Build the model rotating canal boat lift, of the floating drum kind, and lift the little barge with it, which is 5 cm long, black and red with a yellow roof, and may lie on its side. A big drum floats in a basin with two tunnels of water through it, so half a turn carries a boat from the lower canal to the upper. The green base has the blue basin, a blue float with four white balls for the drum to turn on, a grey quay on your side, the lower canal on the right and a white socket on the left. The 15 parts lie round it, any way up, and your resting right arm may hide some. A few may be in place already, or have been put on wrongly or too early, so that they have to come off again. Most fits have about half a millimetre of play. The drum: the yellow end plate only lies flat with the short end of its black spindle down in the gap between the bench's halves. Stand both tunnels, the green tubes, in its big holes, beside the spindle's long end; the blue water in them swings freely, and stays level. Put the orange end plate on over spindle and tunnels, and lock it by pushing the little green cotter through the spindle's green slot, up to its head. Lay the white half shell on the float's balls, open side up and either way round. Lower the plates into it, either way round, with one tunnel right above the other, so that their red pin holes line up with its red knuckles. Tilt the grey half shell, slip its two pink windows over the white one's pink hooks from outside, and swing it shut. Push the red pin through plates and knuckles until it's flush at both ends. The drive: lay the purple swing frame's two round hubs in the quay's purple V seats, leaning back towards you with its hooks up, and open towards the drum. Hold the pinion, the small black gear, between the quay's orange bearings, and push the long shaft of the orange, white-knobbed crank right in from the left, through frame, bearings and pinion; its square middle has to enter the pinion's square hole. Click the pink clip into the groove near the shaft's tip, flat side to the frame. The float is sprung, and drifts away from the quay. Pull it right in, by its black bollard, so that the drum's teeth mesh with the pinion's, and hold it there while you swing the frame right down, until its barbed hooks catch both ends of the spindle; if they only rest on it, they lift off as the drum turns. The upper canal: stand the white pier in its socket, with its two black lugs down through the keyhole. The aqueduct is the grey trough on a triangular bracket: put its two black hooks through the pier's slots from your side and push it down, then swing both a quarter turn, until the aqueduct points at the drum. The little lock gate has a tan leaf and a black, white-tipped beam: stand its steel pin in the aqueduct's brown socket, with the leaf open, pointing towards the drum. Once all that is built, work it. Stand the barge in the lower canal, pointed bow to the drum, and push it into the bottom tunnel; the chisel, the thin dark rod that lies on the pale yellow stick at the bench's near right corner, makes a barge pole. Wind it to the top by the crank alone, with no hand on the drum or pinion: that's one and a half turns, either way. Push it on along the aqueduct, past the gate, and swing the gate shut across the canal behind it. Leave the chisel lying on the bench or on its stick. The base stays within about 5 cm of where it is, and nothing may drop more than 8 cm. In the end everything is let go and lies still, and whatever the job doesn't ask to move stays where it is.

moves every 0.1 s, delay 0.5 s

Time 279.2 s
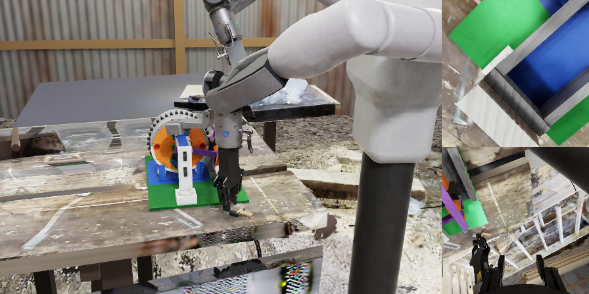C521 R519578538534584458594465506045e545500625 L504628495503600501553498585027e550524442

L500505500e499496503
L499504499
L498502500
L500503500501500501485
L500504500501500501485
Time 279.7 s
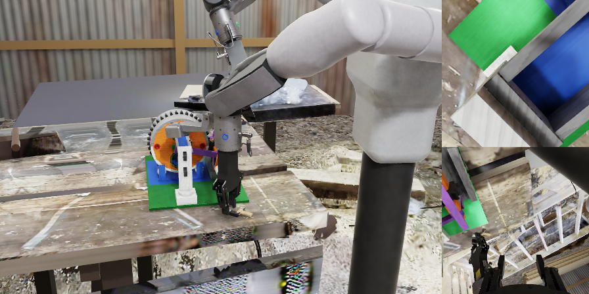C521 R519578538534584458594465506045e545500625 L504630494502600500553499585027e550523444

L502503500500500500478
L501501500500500500486
L500500500500500500491
L500500500500500500491
L500500500500500500491
